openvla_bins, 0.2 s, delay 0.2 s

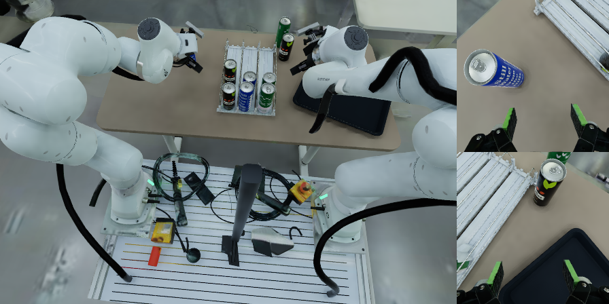R 299 -340 1036, -14 -8 99, 89 -45 9, 84. L -156 -366 1073, 20 -4 98, 77 62 -13, 84. Camera 907, 1 -43 -90

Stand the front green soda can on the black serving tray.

119 130 111 122 132 142 187 128 128 128 128 128 128 255
